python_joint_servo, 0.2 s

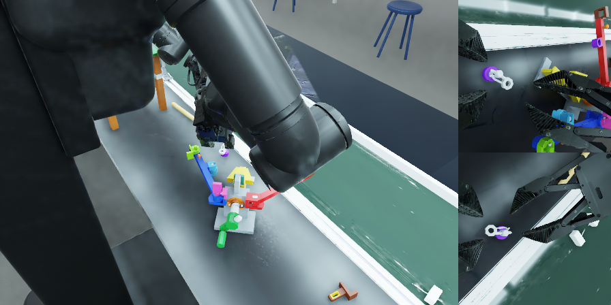R joints -25 -33 80 -114 -62 43 -44, 228 43 77, 35 38 -86, 74 -67 0, 32. L joints -32 49 -78 -78 13 -14 -42, 271 107 44, -15 -70 -70, -98 21 0, 40. Camera -169 -601 717, 42 62 -66, 83 -56 0
right.servo_j([-0.429, -0.573, 1.394, -1.996, -1.078, 0.752, -0.766])
right.gripper.move(0.032)
left.servo_j([-0.556, 0.863, -1.369, -1.359, 0.219, -0.252, -0.731])
left.gripper.move(0.040)

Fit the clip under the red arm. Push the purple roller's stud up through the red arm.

right.servo_j([-0.429, -0.572, 1.395, -1.991, -1.074, 0.749, -0.765])
right.gripper.move(0.033)
